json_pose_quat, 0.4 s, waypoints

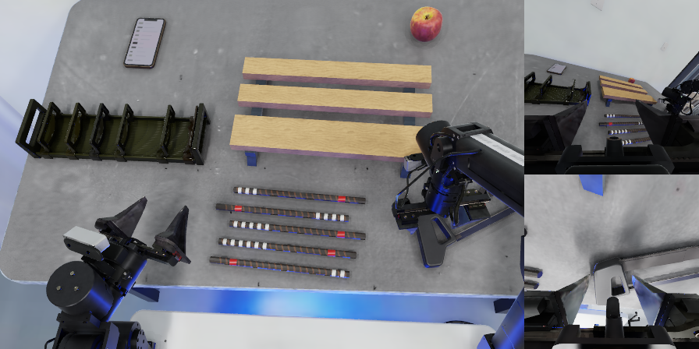R 257 -239 16, -23 -3 -97, 16 -99 -1, 77. L 220 236 195, 91 -37 -17, -30 -88 36, 90. Camera -16 0 863, 41 10 -91, 5 -99 -9
{"right": {"position": [0.257, -0.239, 0.016], "rotation": [0.007, 0.990, 0.082, -0.114], "gripper": 0.077}, "left": {"position": [0.220, 0.236, 0.195], "rotation": [0.240, 0.764, -0.006, 0.599], "gripper": 0.090}}

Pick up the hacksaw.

{"right": {"position": [0.255, -0.240, 0.012], "rotation": [0.007, 0.989, 0.084, -0.118], "gripper": 0.078}}
